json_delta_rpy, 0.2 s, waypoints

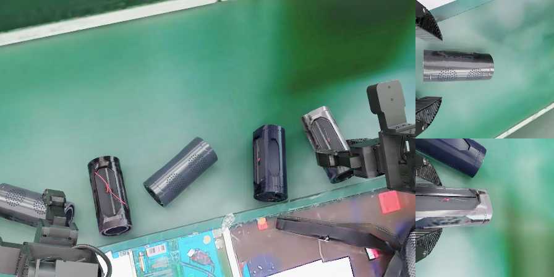R 472 -333 51, 51 19 -84, 7 -98 -18, 59. L 468 221 102, 62 23 -75, 75 -47 47, 80. Camera 156 15 976, 40 -12 -91, -28 -96 0

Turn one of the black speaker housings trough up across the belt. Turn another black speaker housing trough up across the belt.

{"right": {"position": {"x": 2.1, "y": -5.9, "z": 0.8}, "rotation": {"roll": 8.1, "pitch": 0.2, "yaw": -2.6}, "grip": 0.40}, "left": {"position": {"x": 0.0, "y": -1.1, "z": -0.1}, "rotation": {"roll": 0.0, "pitch": 0.1, "yaw": -0.1}, "grip": 0.77}}
